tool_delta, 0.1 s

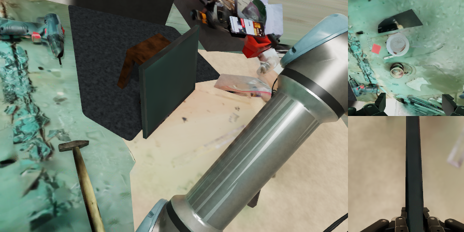R 624 683 686, -6 98 -16, -92 1 40, 26. L -436 286 270, -10 87 48, -97 3 -26, 88. Camera 708, 26 73 63, 94 -34 0

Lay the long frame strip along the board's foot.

R503500478500500500474
